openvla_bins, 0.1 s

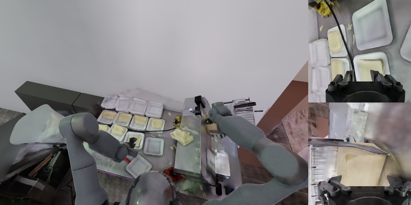R 395 132 1084, 23 25 94, -97 14 20, 100. L -135 290 1219, 23 2 97, -27 96 4, 39. Camera 1248, 2 -66 -75

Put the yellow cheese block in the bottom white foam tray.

130 128 132 128 129 130 252 139 122 124 128 141 140 100
